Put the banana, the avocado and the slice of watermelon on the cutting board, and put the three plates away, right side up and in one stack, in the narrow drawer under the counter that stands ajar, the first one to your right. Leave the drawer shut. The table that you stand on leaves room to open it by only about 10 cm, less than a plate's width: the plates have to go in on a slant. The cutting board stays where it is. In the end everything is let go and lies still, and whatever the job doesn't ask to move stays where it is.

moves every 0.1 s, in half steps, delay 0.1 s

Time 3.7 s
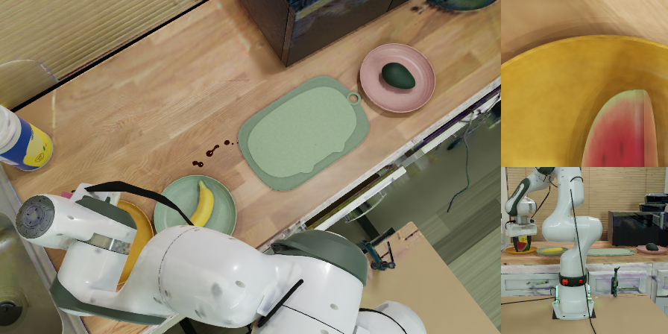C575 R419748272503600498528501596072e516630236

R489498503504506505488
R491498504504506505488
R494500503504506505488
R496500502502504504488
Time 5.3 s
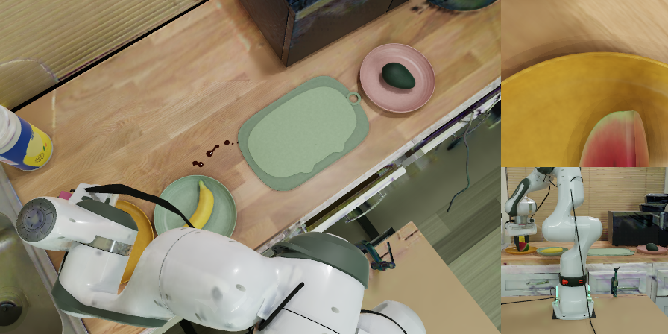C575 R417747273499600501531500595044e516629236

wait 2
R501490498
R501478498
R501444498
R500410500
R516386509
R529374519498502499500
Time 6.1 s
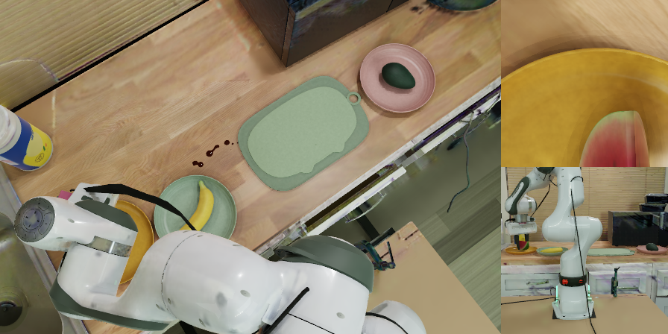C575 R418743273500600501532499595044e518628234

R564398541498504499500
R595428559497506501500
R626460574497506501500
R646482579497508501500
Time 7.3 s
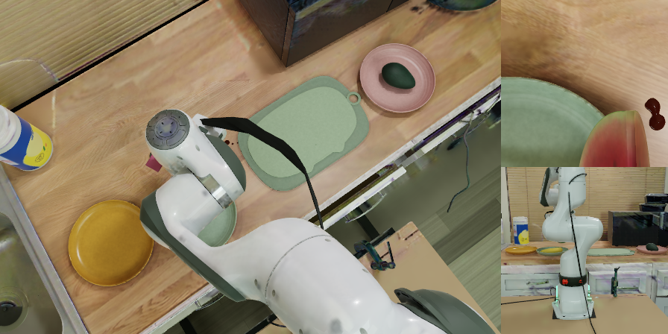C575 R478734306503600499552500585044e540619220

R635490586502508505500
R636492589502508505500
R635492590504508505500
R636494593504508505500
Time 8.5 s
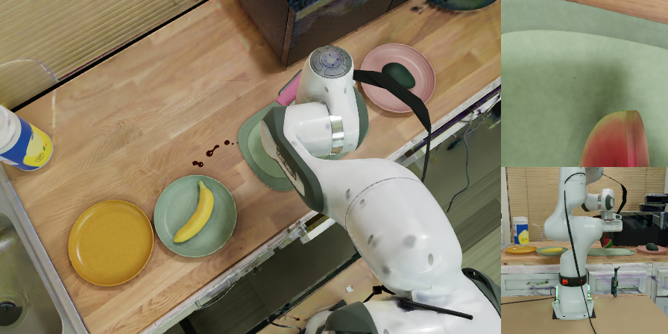C575 R535743334500600499568501573044e546621231

R494524535502494501500
R494504531503494502500
R492498530503494502517
R492498530503494502517
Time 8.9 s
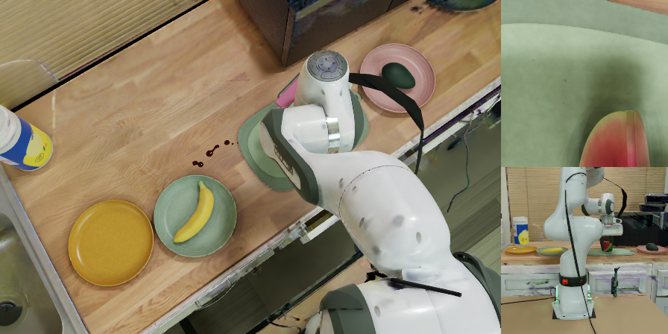C575 R535747335501600499568501573050e545622235

R493498528503494502510
R493496528503494502500
R494494527502494501500
R495494520
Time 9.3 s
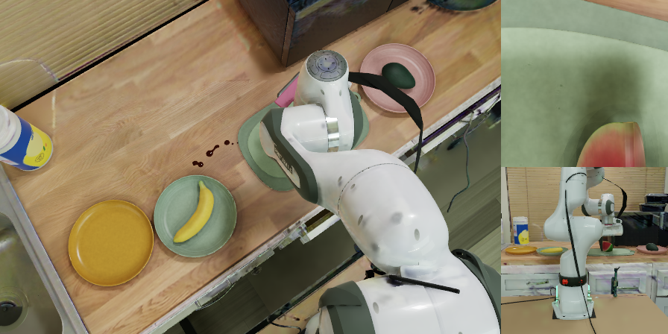C575 R535747336501600500567500574060e545622235

R496496511
R498500503
hold
R502500497
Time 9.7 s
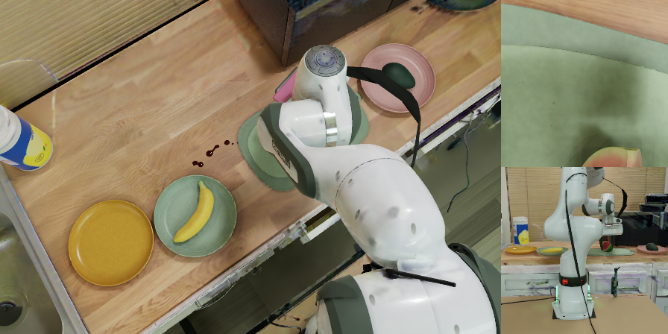C575 R534747339500600500566500575060e545623237

R503498495
R502498497
R500498496
R500498496
R500498496
R500496496
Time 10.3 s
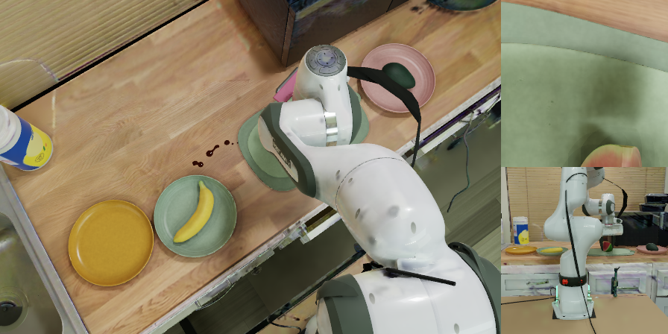C575 R534747339500600500566500575060e545623237

R499496497
R501496498
hold
hold
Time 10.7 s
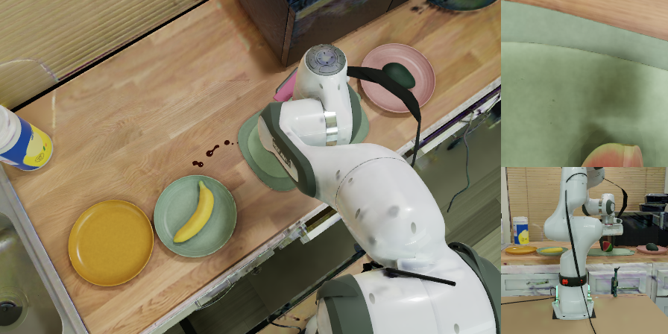C575 R534747338500600500566500575060e545623237

hold
R501486498
R501474498
R501438498
R501406498
R503374499
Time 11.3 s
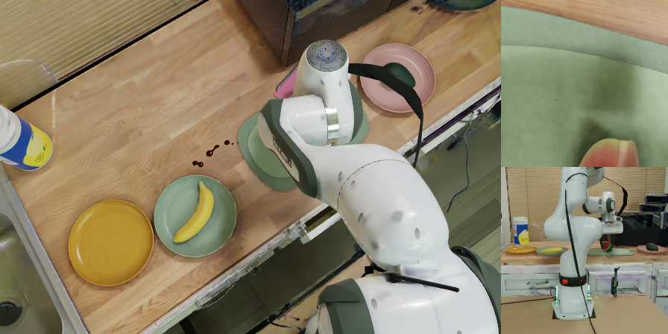C575 R534741338500600499566501575060e545622234

R507356499
R544382511
R581416523503496499500
R627464540501494498506
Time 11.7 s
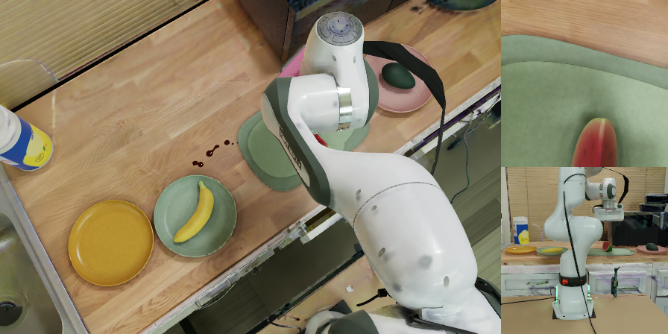C575 R537720340499600500566500575060e547620228

R657498552499494497506
R670516562498494496508
R670524569498494496505
R667526574497494498507
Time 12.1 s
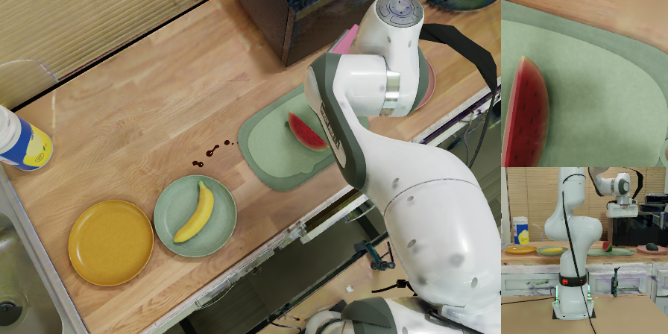C575 R562718345500600501563499577070e550621231

R664526579498492499505
R664524579498492499507
R666522580497492498506
R650520576497494498508
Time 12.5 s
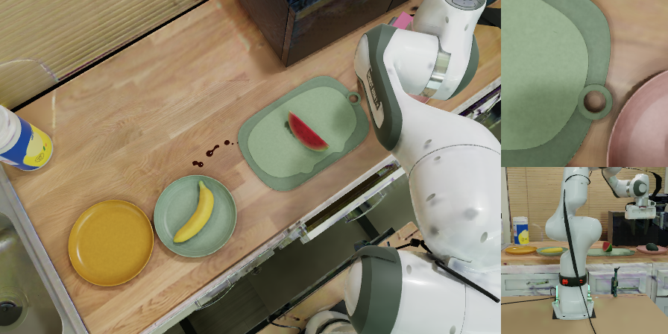C575 R587720354499600501561500579079e554625242

R636520573497494498505
R600518559
R573516550
R541514537
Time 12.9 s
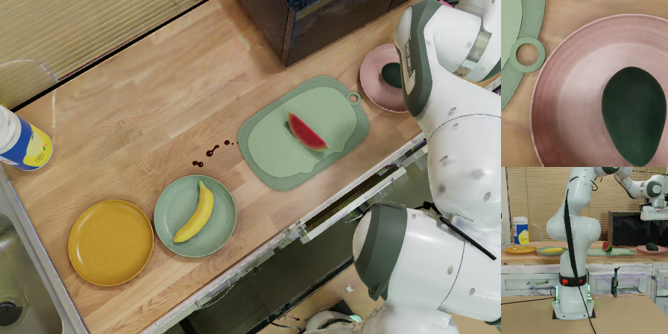C575 R603722360499600500559501581083e557630252

R522510526
R512508519
R511506513
R509506512
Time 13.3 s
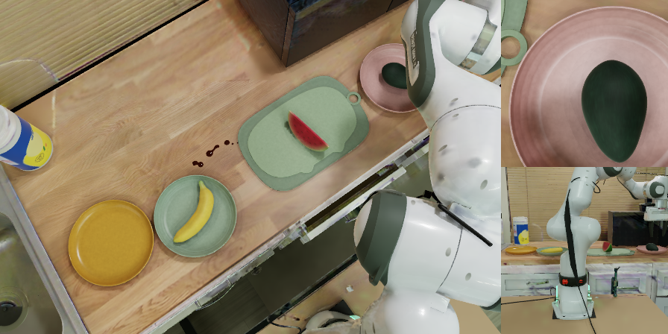C575 R606722363499600500558501581083e558632256

R510506510
R508508509
R506506506
R502504504
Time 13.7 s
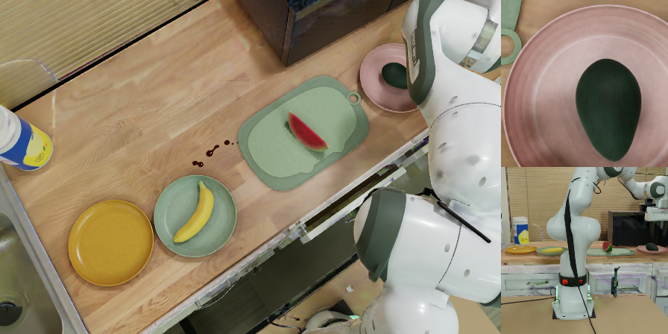C575 R607723364499600500559501581083e559633257

hold
hold
hold
hold
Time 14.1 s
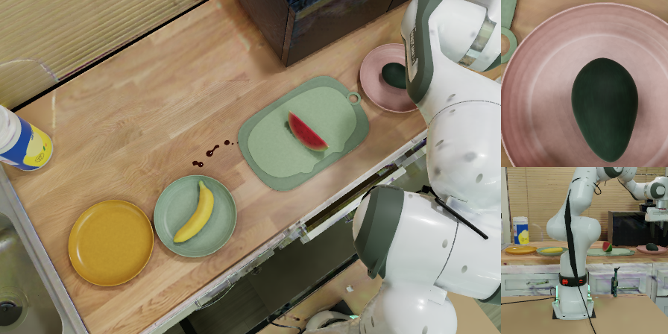C575 R607723364500600499558501581083e558634258

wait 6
R491508504500498500500
R485516510500496500500
R470540524500490500500
R457564540502486501500
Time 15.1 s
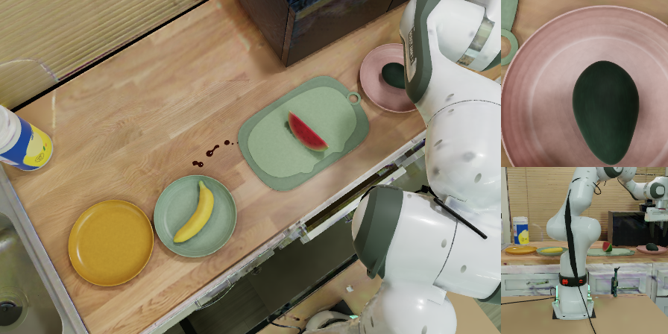C575 R606724365500600499557501582083e558634259

R451584546503486499500
R453596551504488498500
R464594544504492498500
R474586534
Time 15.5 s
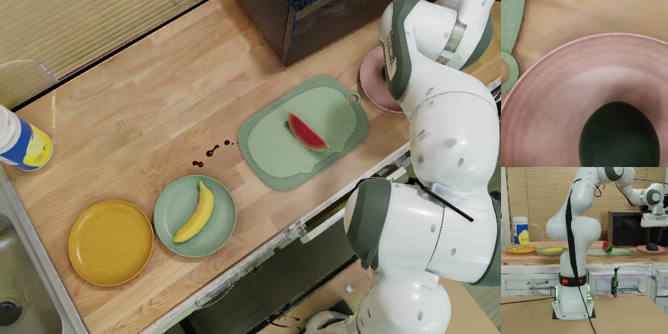C575 R597736370499600498552502585083e557638263

R488566525
R496550519
R499530513505502498500
R500518512505502498500
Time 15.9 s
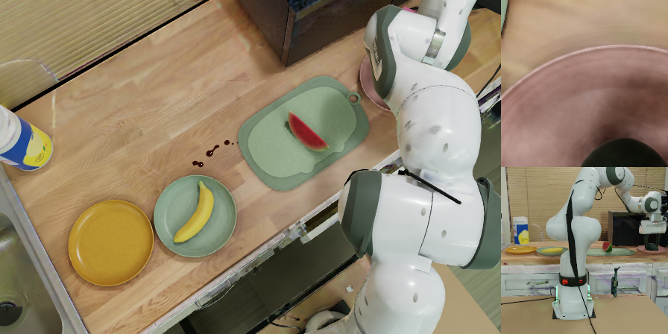C575 R596744371500600497551503586083e556641267

R499510511507502499494
R499508511507502499494
R499508511505500498488
R498508508505500498488
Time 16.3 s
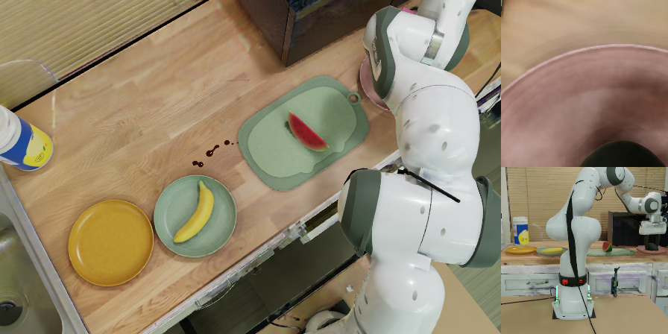C575 R596744372500600498551502586074e556641267

R499508506504500500488
R499508502503502499488
R501504498502502501488
R503500499500502500488
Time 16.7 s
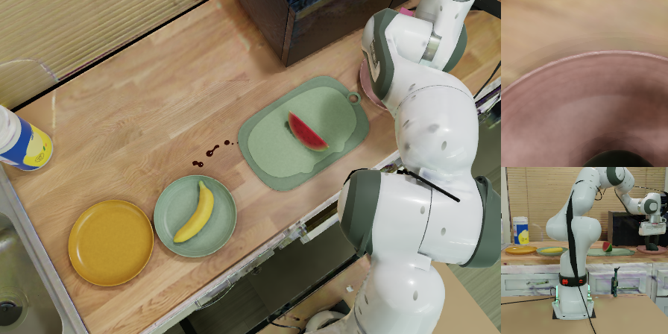C575 R596745373500600500551500586058e556641267

R501500498500502500488
R501500498500502500488
R501500498500502500494
R501500498500500500494
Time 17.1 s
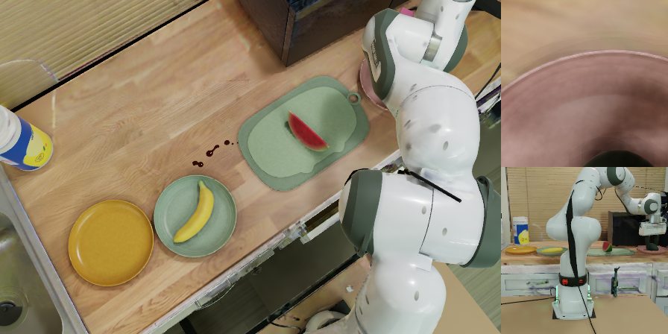C575 R596745373500600500552500586056e557641267

R499500497500500500494
R499500497498500499504
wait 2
R499484497
R499470497
R492438493
R485406489
R448408470
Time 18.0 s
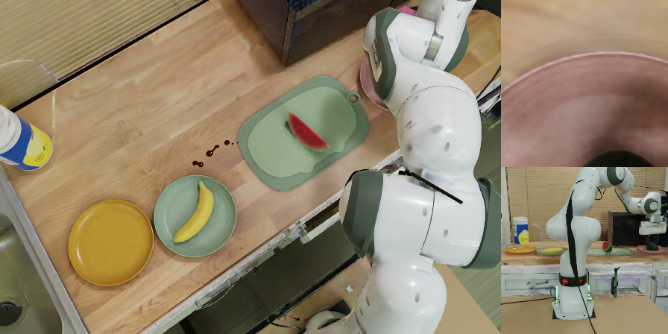C575 R596742373500600501552499585056e556639265

R412424452
R375454433
R354478417
R347490409
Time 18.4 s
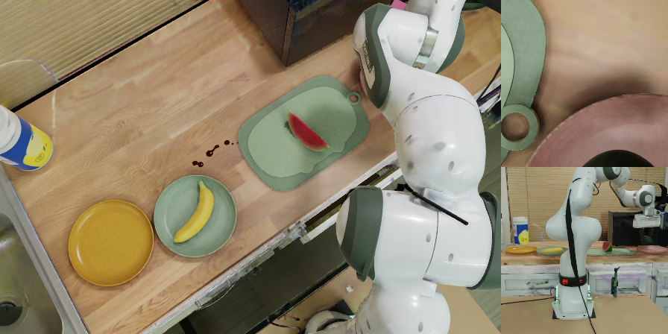C575 R581734368500600500552500585056e553633257

R350492408
R368502413
R381508418
R425532441
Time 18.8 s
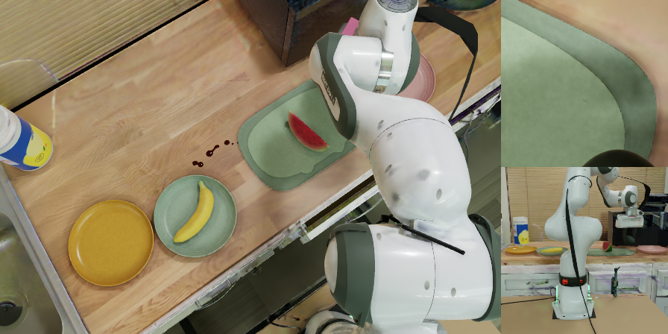C575 R558735356499600498552502586056e548627248

R463554463
R494552483
R507542495
R507522504
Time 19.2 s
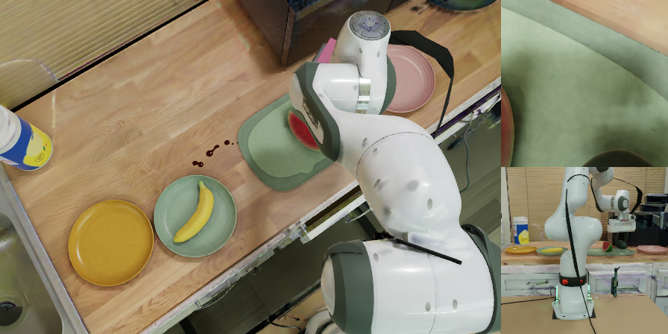C575 R552743351500600499552501586056e547626245

R506508510
R506500510503500499517
R506496510503500499517
R506498510501500498510
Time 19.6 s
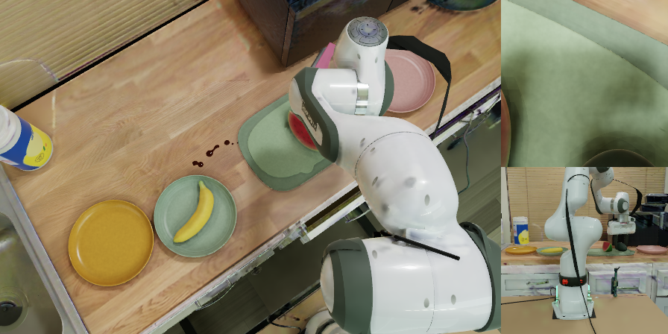C575 R552745351500600499552501586067e547626245

R505498507
R505498507
R505498507
R505498507
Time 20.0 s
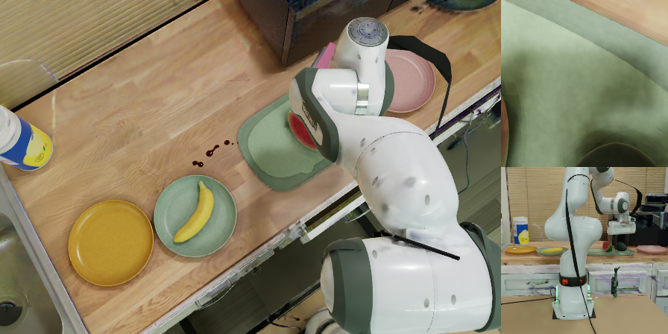C575 R553745351500600500552500586072e547626245

R502498508
R499498506
R497500505
hold
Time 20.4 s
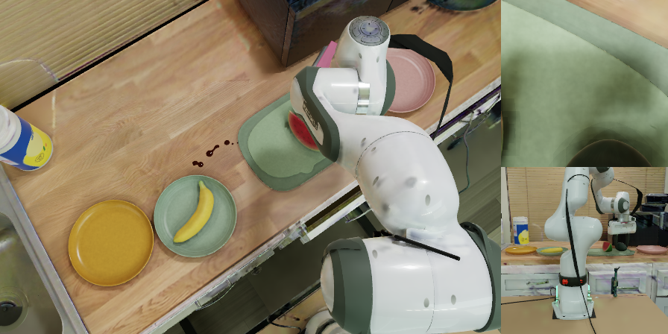C575 R553744351500600500552500586072e547626246

hold
hold
hold
hold
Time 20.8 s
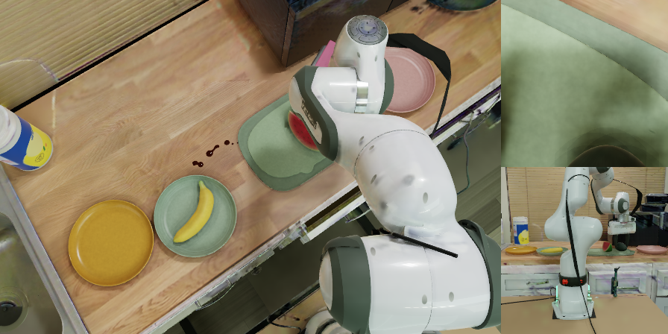C575 R553744352500600500551500586072e547626246

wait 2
R499498497
R500498496
R500488496
R499476497
R499444497
R500414496
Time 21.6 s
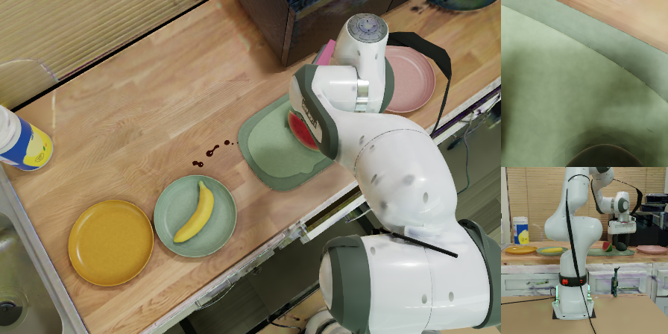C575 R553743352501600499552500586072e547626246

R499380493
R497356489
R476370470502510501500
R454394451502520501500
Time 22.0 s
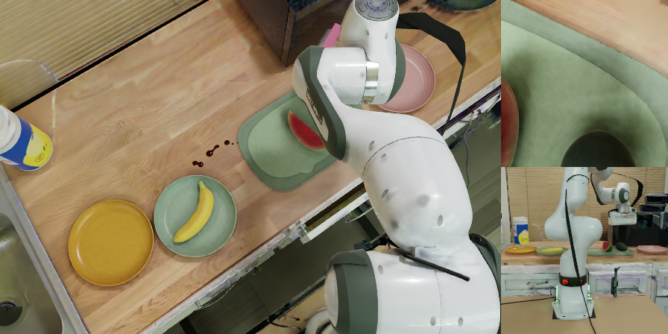C575 R553725353501600499553500585072e547624239

R419442420502536501500
R394480396502546501500
R378506375502554501500
R373514363502558501500
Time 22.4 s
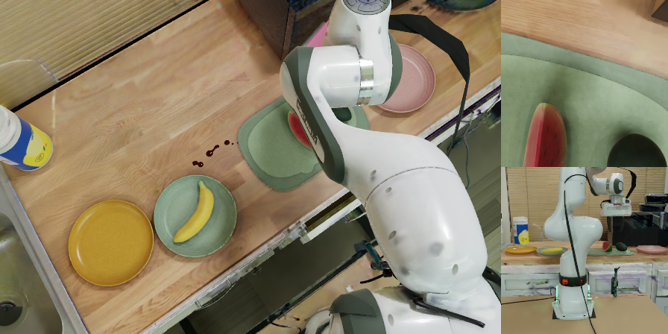C575 R539718343500600499570501571072e547621229

R376514363502560501500
R380512363504562500500
R383510367506564501500
R383512367506566501500
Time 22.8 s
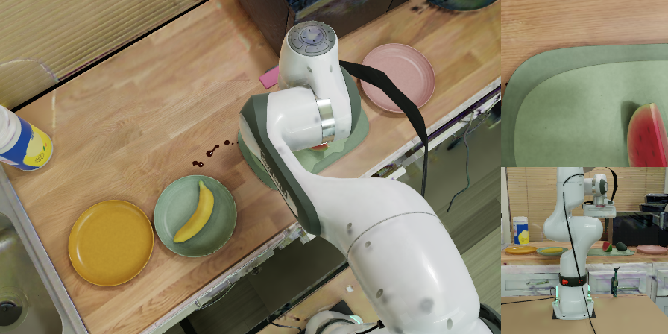C575 R522719327501600497587500549072e547619218

R382512368508568502496
R381514370507568504500
R381516373507568504500
R382518376507568504500
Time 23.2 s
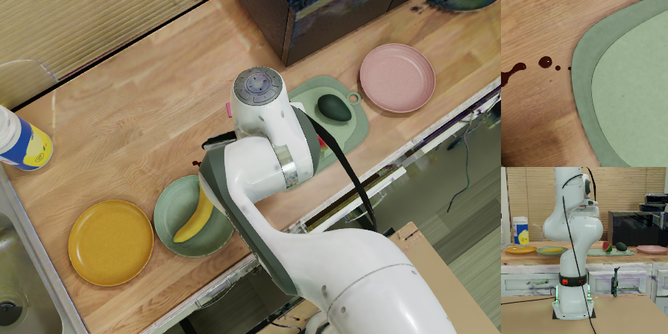C575 R500720306502600497599499512069e547619206

R385518379507568504500
R386520380505568503500
R387520383505566503500
R390520387505564503500
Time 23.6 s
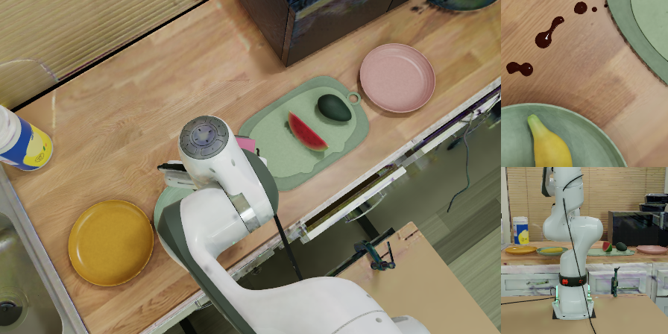C575 R480722288502600497598498478069e546619199

R402520401505556503500
R416518413505548503500
R443516438505536503495
R461514459505528503495
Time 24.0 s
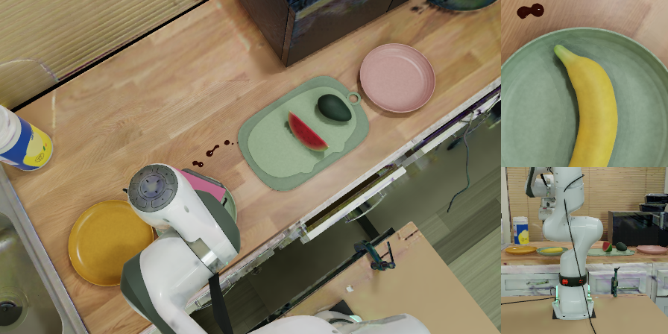C575 R465723273502600499589498455067e545620195

R481512480502518504500
R493510492502510504500
R497508498502506505500
R498508499502504505500
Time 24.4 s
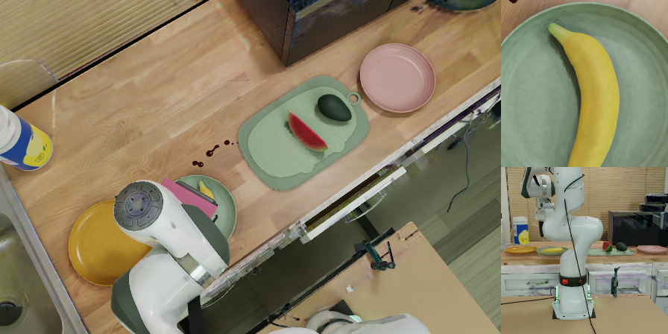C575 R463723271502600499586498449064e544620194

R498508499502504505500
R498508499
R503510499
R505508498
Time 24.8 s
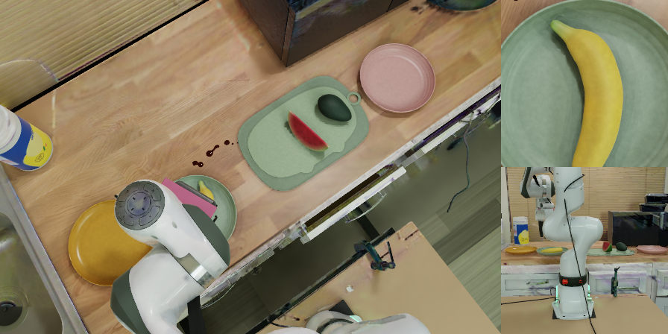C575 R462724271500600499585499448064e544620194

R507506499
R506502501
hold
hold
